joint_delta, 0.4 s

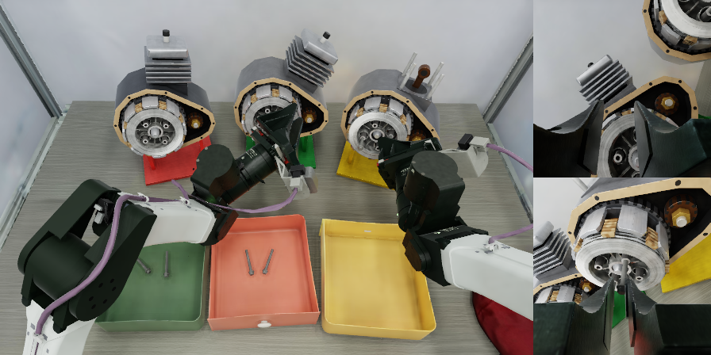R joints 15 93 45 39 25 56, 472 -222 189, 98 -17 -14, -21 -58 -79, 9. L joints -32 130 76 70 23 69, 510 -49 218, 55 -79 26, -8 -36 -93, 31. Camera 4 0 709, 60 1 -80, 2 -100 0

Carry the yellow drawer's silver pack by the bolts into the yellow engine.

R507487518424505420491 L513457445490531487501
